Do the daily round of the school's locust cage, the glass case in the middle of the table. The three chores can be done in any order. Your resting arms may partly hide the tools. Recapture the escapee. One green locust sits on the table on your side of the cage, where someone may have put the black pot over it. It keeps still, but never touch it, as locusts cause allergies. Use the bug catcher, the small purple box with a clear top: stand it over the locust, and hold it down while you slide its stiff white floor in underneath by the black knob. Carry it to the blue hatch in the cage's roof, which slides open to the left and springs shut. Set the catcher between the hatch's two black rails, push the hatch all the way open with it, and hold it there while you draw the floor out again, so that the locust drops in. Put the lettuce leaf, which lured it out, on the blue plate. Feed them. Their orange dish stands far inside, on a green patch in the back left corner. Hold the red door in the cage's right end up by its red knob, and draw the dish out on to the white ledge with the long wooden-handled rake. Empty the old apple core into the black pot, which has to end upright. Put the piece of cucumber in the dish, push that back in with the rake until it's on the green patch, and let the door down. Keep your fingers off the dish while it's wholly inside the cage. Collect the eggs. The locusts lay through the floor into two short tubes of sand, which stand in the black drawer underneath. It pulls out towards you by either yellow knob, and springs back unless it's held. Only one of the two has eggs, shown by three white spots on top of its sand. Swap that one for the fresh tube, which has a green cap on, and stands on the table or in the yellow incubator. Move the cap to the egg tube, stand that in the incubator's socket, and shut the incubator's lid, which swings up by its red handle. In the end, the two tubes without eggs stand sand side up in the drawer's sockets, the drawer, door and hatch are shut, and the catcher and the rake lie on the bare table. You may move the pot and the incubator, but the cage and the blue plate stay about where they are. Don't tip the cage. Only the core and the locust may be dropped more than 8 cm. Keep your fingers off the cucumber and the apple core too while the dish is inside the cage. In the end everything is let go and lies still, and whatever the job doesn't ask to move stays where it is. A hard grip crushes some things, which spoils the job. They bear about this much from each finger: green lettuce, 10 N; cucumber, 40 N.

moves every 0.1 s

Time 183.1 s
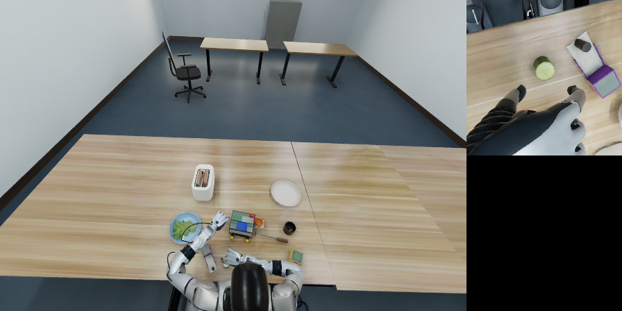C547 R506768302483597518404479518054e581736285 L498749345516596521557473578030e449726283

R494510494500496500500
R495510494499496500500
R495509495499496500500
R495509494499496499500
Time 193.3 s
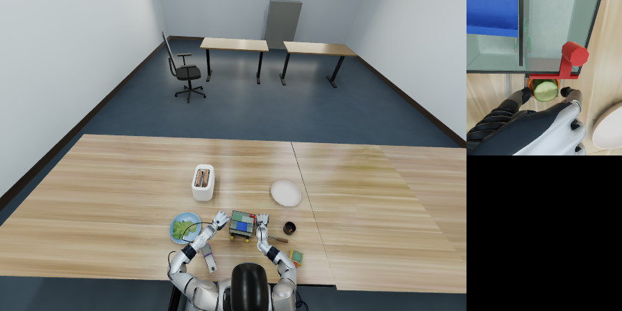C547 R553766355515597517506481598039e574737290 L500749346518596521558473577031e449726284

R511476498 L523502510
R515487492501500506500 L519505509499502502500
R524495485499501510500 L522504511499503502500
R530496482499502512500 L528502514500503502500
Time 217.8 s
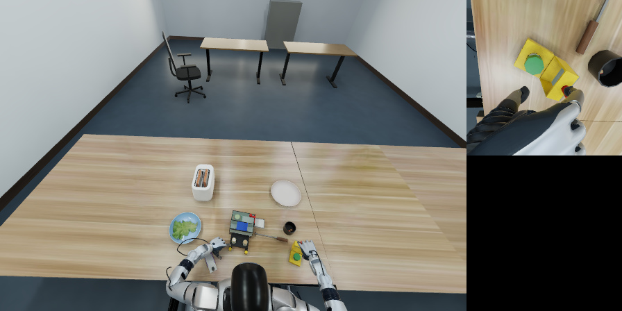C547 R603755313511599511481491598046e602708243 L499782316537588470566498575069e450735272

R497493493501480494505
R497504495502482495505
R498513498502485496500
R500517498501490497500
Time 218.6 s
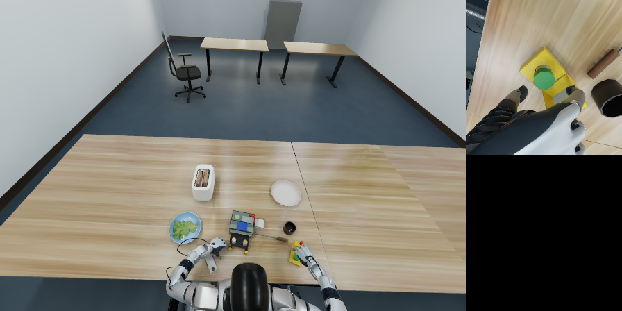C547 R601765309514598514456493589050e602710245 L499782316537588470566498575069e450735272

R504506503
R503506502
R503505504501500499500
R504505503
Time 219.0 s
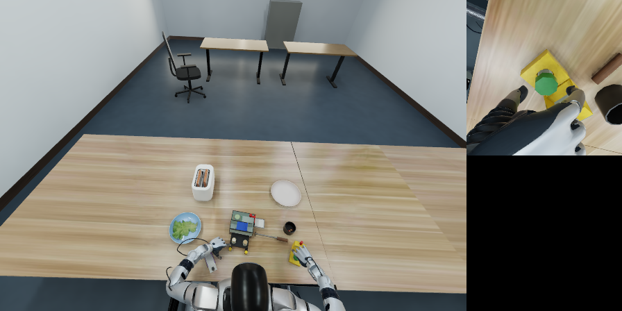C547 R601768309514598513455495589050e602712245 L499782316537588470566498575069e450735272

R504503504
R504500504
R503497505
R503496505
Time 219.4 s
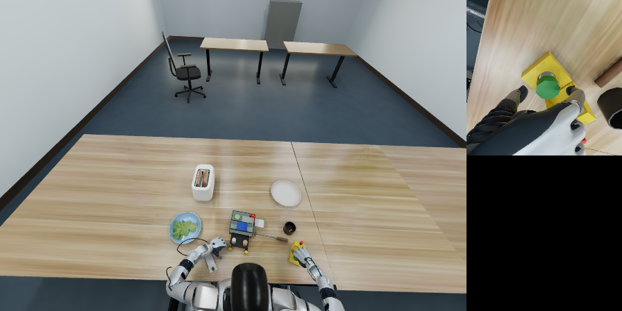C547 R601770308515598513454495589050e602713245 L499782316537588470566498575069e450735272

R503495505
R503495505
R503495506
R503495505
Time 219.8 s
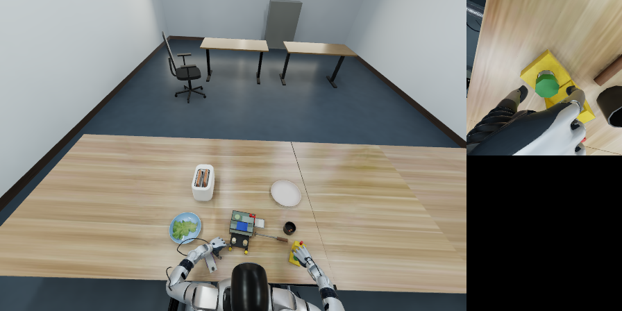C547 R602770309515598514455495589050e602713246 L499782316537588470566498575069e450735272

R502496503
R501497502
R500498501
hold
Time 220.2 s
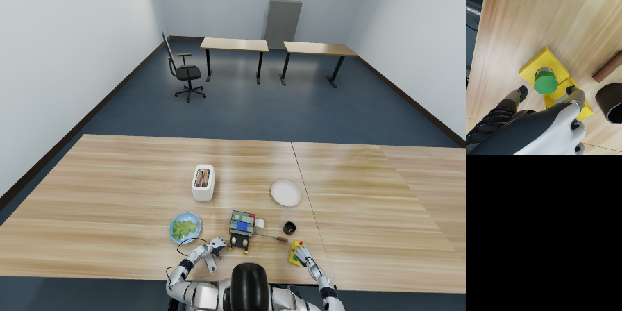C547 R602769310515598514455494589050e602713246 L499782316537588470566498575069e450735272

hold
hold
hold
R500507500 L501500499
R501513500
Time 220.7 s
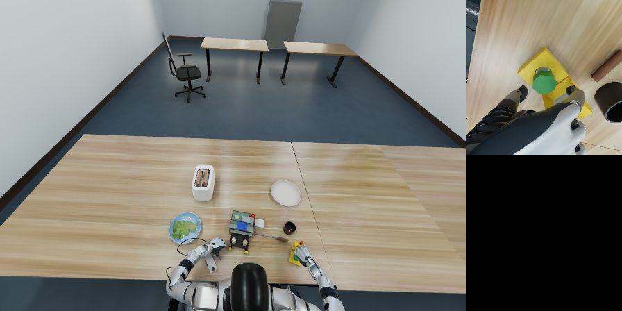C547 R602769310515598515455493589050e602714246 L499782316537588470566498575069e450735272

R501518498
R502520496
R501516497
R501512497
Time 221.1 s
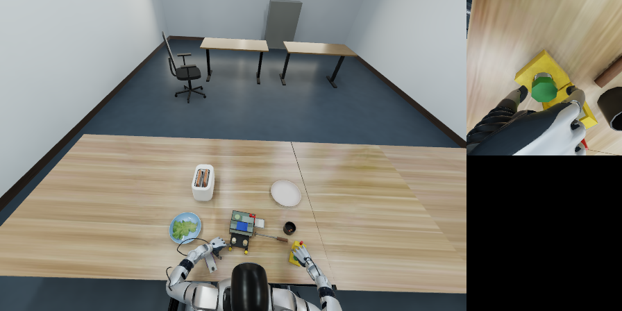C547 R602774310514598515456493589050e602718247 L499782316537588470566498575069e450735272

R500507497
R500505498
R500503499500499500460
R500503499500499500460
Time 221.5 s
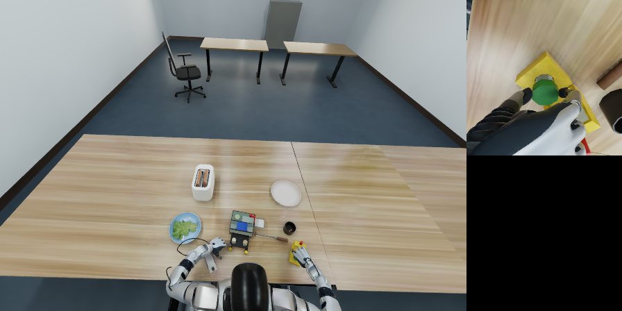C547 R602775310514598515455493589034e602718247 L499782316537588470566498575069e450735272

R500503499500499500481
R500502499500500499481
R500502498499500499481
R500500498
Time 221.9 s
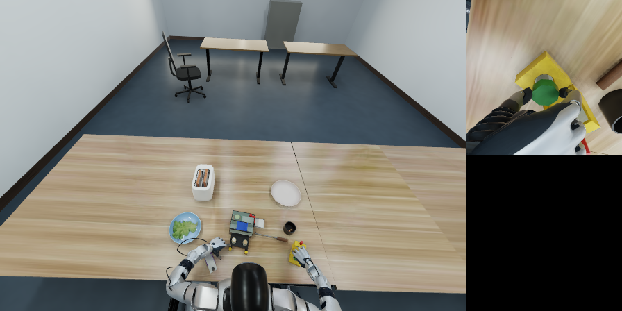C547 R602775310515598516455492589034e601718247 L499782316537588470566498575069e450735272

R500499498
R499496499
R500494499
R500491500
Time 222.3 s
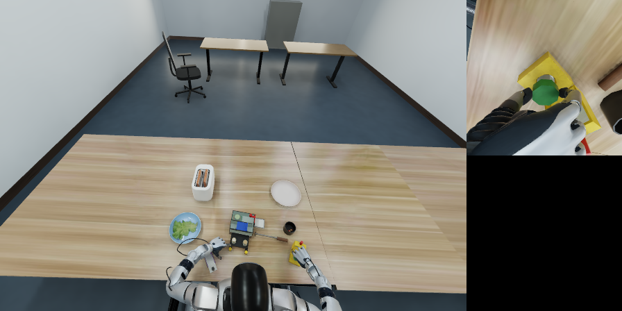C547 R602774309516598514455494589034e602717247 L499782316537588470566498575069e450735272

R500489501
R499488502
R499487503
R499487503
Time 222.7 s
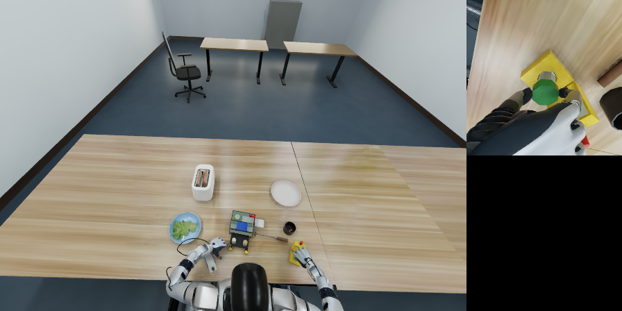C547 R602772309516598513455495589034e602715246 L499782316537588470566498575069e450735272

R499487503
R499488503
R499491504
R499494503
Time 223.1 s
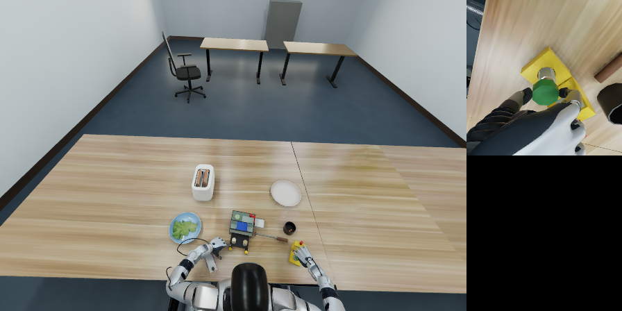C547 R602769309516598514455495589034e602713246 L499782316537588470566498575069e450735272

R499496502
R499496502
R499497502
R500497502
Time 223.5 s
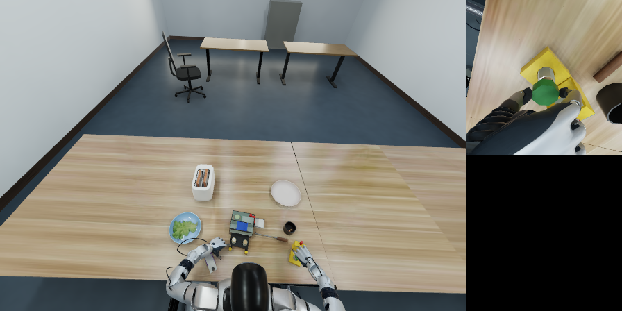C547 R602769309516598514455494589034e602713246 L499782316537588470566498575069e450735272

R500498502
R500498501
hold
hold
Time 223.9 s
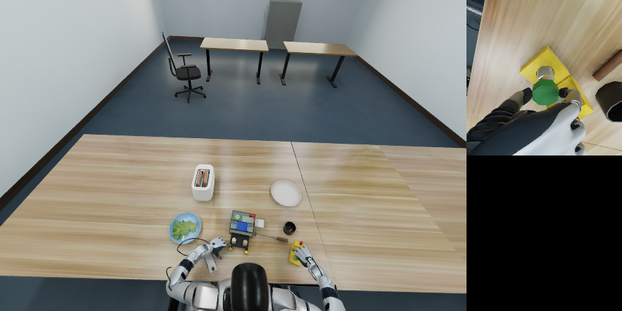C547 R602768309516598514455494589034e602712245 L499782316537588470566498575069e450735272

hold
hold
R486496495500501501490
R472493490500503501490
R476491495502503500490
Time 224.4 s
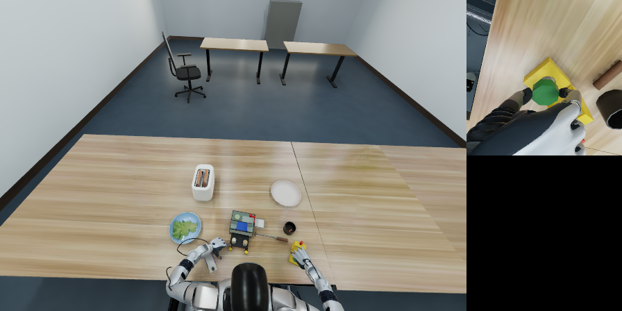C547 R597768306515598512456495590034e602712242 L499782316537588470566498575069e450735272

R473492497503504500490
R470497493501505499490
R466500489500505500490
R468507491501504499490
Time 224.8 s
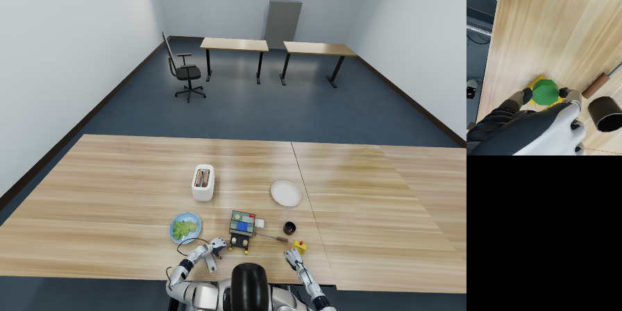C547 R587766305515598514462493592034e600715238 L499782316537588470566498575069e450735272

R468517488500504499490
R474518489500503499490
R484525492
R491535495
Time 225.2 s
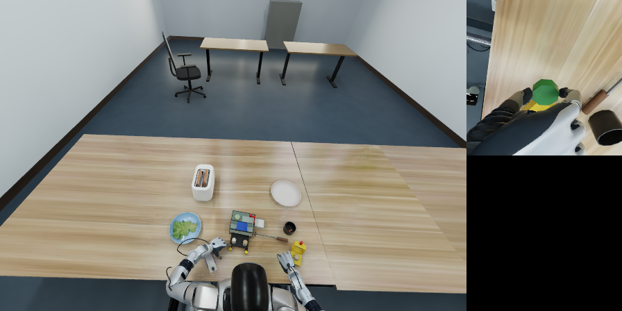C547 R579772303515598515465491593034e596722236 L499782316537588470566498575069e450735272

R495532495
R497524494
R497516495
R496513497
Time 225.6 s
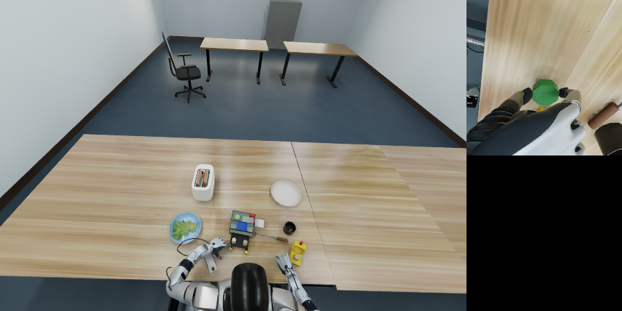C547 R579780303516598514465492594034e594727236 L499782316537588470566498575069e450735272

R496511497
R496510497
R496508497
R496506497
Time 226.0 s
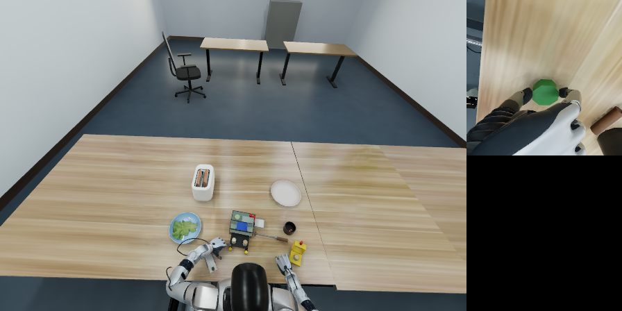C547 R579782303516598514466493594034e594729237 L499782316537588470566498575069e450735272

R496504498
R496503498499500500519
R496503498499500500519
R496502497499500500513
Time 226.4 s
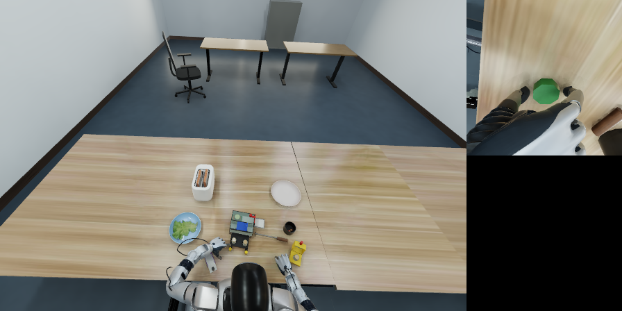C547 R579783302516598513466493594044e593729237 L499782316537588470566498575069e450735272

R495502498
R496501498
R497501499
hold
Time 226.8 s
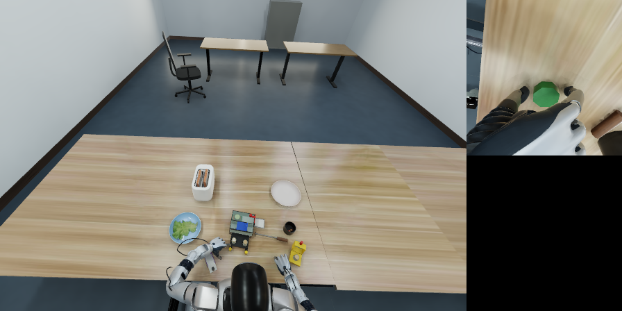C547 R578783302516598513466493594045e593729236 L499782316537588470566498575069e450735272

R499496499
R500491499
R501478500
R504467502
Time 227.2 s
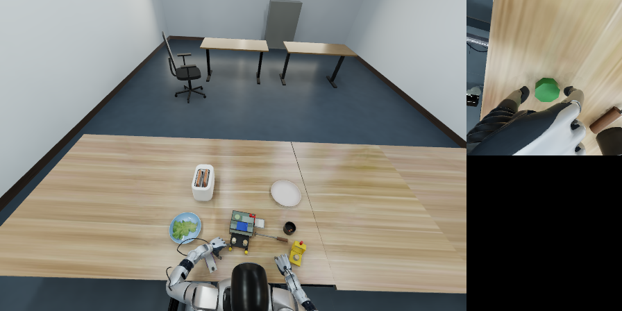C547 R578779301517598512465494593045e595726236 L499782316537588470566498575070e450735272

R514462508503502505500
R526464513504504510500
R535476517506506513500
R536487517505506512500
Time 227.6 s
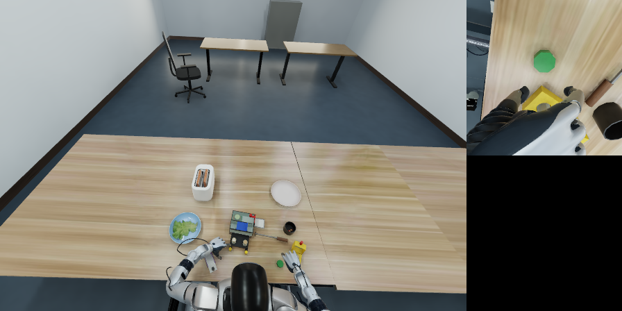C547 R586770304509598515469488594045e598718236 L499782316537588470566498575070e450735272

R533494515505506511500
R527496511504505508500e502501506
R523499508503504507500
R519499508503503505500
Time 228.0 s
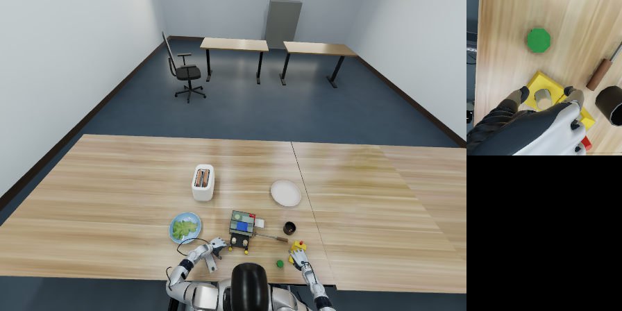C547 R595769307500598518474482595046e599718239 L499782316537588470566498575070e450735272

R517500507502503504500
R514501505502503503500
R513501504501503503500
R512500504502502503500
